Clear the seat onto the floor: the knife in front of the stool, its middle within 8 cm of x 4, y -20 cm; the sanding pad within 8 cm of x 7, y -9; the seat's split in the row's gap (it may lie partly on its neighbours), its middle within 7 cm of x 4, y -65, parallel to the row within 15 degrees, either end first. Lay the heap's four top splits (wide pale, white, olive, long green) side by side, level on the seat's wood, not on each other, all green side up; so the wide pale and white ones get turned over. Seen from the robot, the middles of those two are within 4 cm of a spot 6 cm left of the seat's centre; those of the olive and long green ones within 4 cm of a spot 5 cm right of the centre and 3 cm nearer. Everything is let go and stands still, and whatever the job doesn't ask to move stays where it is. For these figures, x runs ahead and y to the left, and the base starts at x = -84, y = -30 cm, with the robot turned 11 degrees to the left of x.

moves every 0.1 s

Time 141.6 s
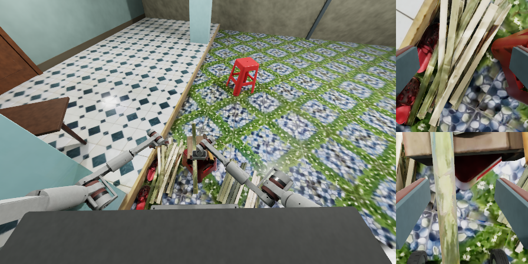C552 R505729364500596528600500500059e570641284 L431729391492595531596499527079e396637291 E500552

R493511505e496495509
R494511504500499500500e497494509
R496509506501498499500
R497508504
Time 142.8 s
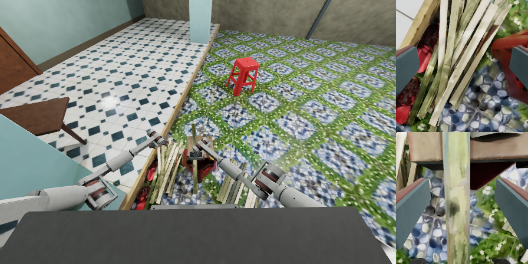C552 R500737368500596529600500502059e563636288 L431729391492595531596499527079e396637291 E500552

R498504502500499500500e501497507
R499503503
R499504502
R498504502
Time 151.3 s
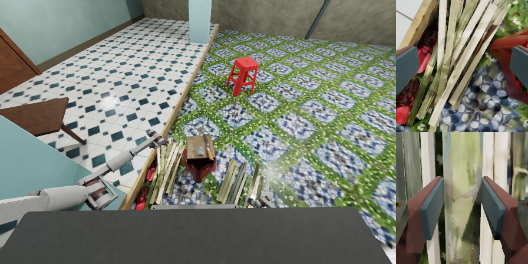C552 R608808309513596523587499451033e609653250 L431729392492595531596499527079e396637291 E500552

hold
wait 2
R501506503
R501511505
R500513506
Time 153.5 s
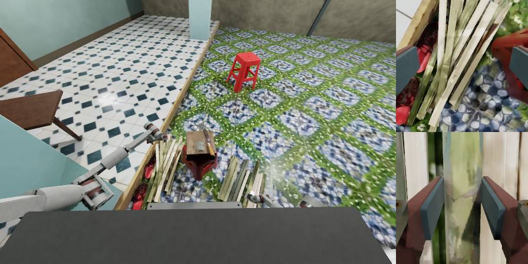C552 R611811313514596522587499451033e601652258 L433712387492595531596499527079e394637288 E500552

R500507503 L500495500
R500507503e491504508 L500496500
R500507503e491504508 L500497500
R500506501 L500497500
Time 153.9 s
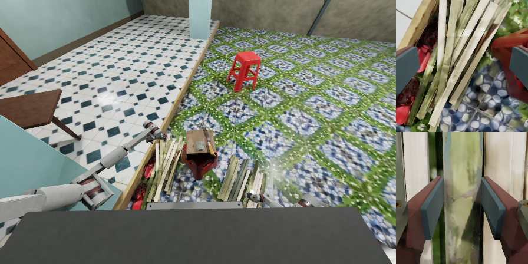C552 R606810321513596523588499453033e595651266 L427709390492595530596499528079e389636291 E500552

R500505501 L500497499
R501505501 L500497500
R501505502
R500505502
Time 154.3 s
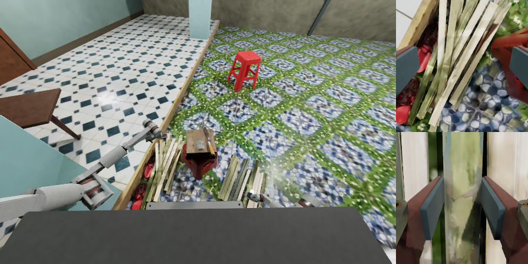C552 R608810315513596523587499451033e597652259 L431707386492595530596499527079e391636288 E500552

R500505502
R500505502500499501490
R500505501
R501505501e497504503
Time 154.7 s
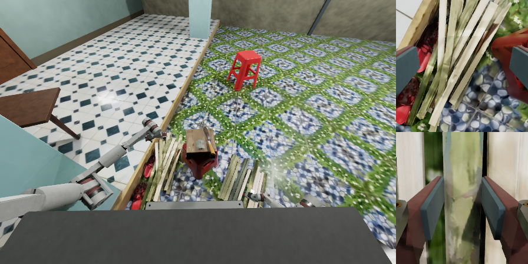C553 R609813315513597522588499452033e598655260 L431708387492595530596499526079e391639289 E500552

R500504502e495503505
R500500500500500500490
B500500500
R501496497
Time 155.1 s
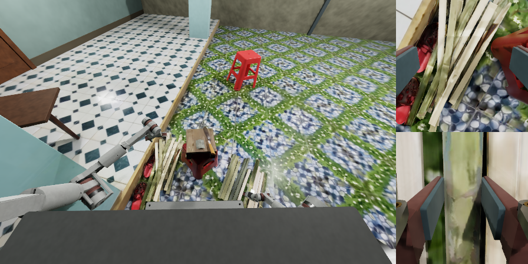C553 R609812315513597522587499451033e601655258 L431707387492595530596499526079e391638289 E500552

R500497497
Re501499499
Re496499503
hold
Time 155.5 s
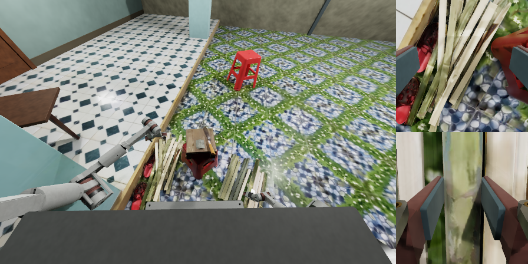C553 R610811315513597522588499452033e604655255 L431707387492595530596499526079e391638289 E500552

hold
hold
hold
R498501501
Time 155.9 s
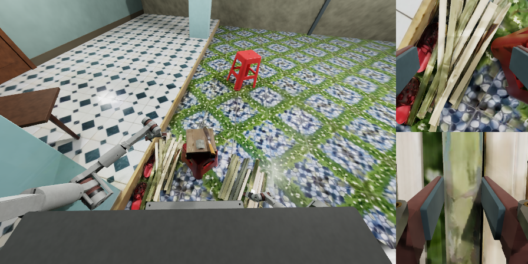C553 R610811314513597522588499452033e603655255 L431707387492595530596499526079e391638289 E500552

R497502502
R497503502
R496503502
R496503502
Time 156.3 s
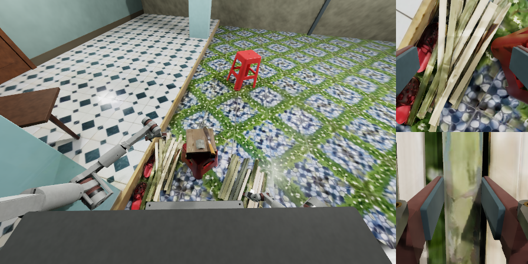C553 R609812315513597522588499452033e600655258 L431707387492595530596499526079e391638289 E500552

R496503502
R496503502
R497502501
hold
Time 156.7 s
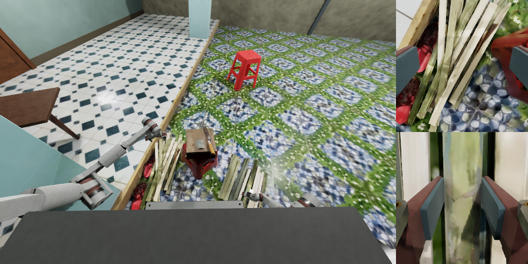C553 R608813316513597522588499452033e595654262 L431707387492595530596499526079e391638289 E500552

hold
hold
hold
hold
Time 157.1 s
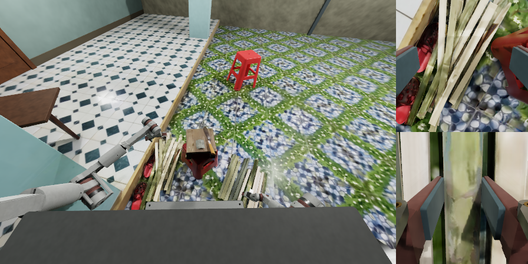C553 R607813316513597522588499452033e595654262 L431707387492595530596499526079e391638289 E500552

R500500500500500500514
R500500500500499500512
R500501500500499500510
hold
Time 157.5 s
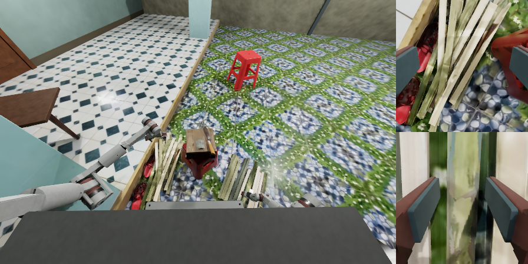C553 R607813316513597522588499453043e595654262 L431707387492595530596499526079e391638289 E500552

hold
hold
hold
R497490503499500502500
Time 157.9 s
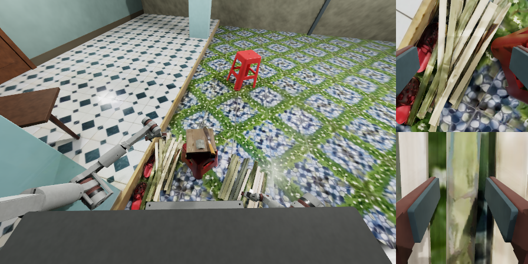C553 R606812316512597522588500452043e598654260 L431707387492595530596499526079e391638289 E500552

R500477500500500500500
R508459498501498497500e562502444
R504449498
R502446500
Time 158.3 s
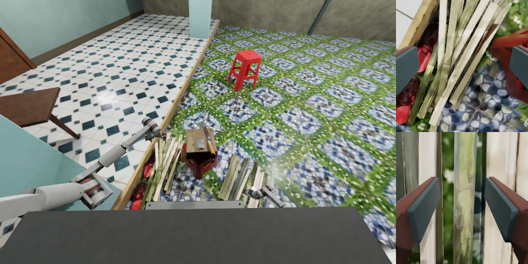C553 R606797315514597521588498452043e618654243 L431707387492595530596499526079e391638289 E500552

R502447500
R501447500
R500447502
R499447503
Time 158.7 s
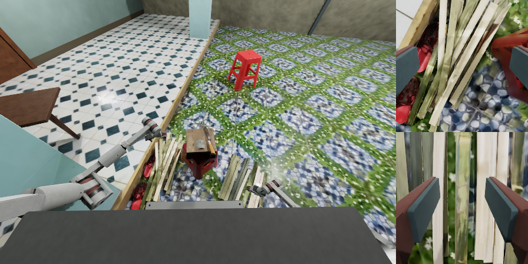C553 R607771315514597522588498452043e632650232 L431707387492595530596499526079e391638289 E500552

R498446504
R497446504500498501500
R494447506
R493447508500498501500
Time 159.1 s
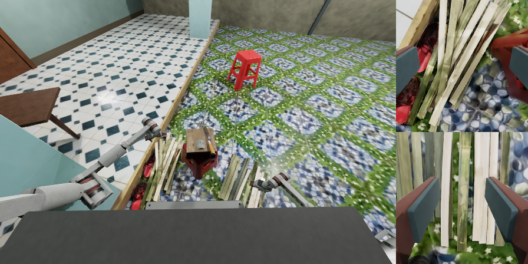C553 R605748317513597521588498453043e640646229 L431707387492595530596499526079e391638289 E500552

R490448512500496501500
R488449514500496501500
R482451519500495501500
R478453523499494501500
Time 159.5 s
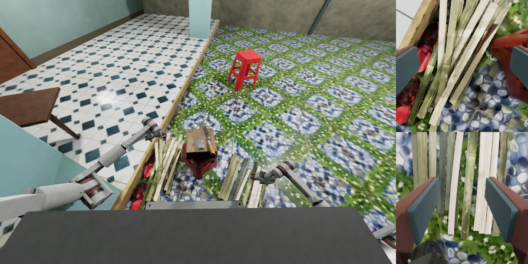C553 R600727322512597520591497458043e641645236 L431707387492595530596499526079e391638289 E500552

R472460529499492501500
R467466534499491501500
R464469535499491501500
R463470535499490502500
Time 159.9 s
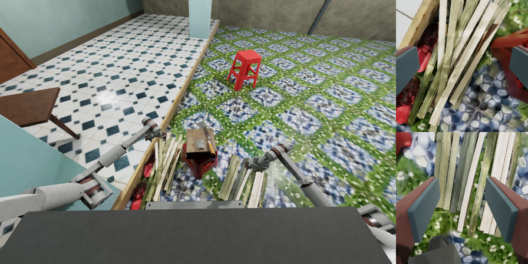C553 R589713334510597521595497467043e636646250 L431707387492595530596499526079e391638289 E500552

R478483521499494501500
R492495508
R497501501
R498501500
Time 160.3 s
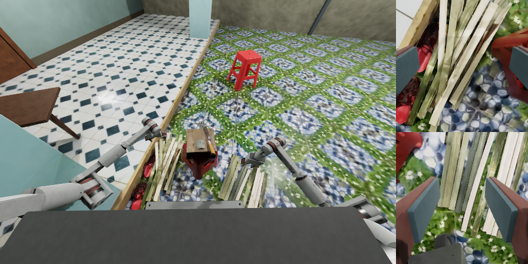C553 R583709339508598521596498472043e632647257 L431707387492595530596499526079e391638289 E500552

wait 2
R499501505e498501502
R499500518501500501500e492502508
R499498535503500501500e484503515
R499496550504501500500e475503524
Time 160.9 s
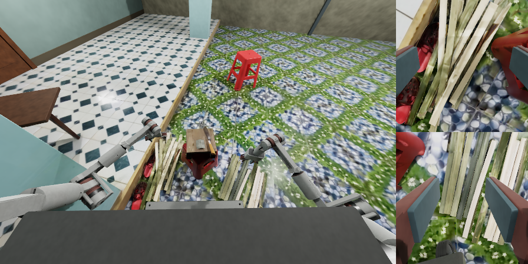C553 R583709346508597522596498473043e629647260 L431707387492595530596499526079e391638289 E500552

R496496559503501500500e467501531
R492496564502500501500e461499536
R488497565502499502500e456495539
R482499561501497501500e452491540
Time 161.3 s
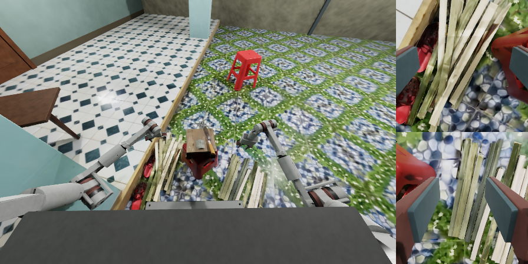C553 R581708376508596526596499473043e610645277 L431707387492595530596499526079e391638289 E500552

R474501554498495501500e448486541
R463503546497492501500e445481540
R453505536496489502500e445478536
R444506525494486502500e447474533
